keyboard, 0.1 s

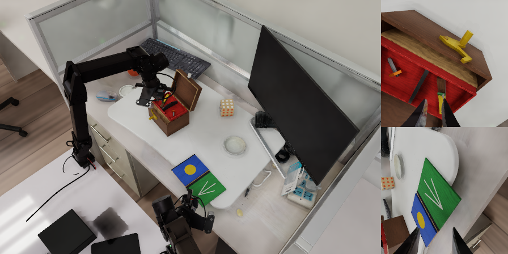R 17 1003 422, 44 61 67, -22 79 -58, 36. L -126 933 862, 22 97 4, -91 19 37, 19. Camera 1063, 0 79 61, 100 0 0

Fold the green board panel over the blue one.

R> d4 f8 w1 i1 e1 x1 L> x1
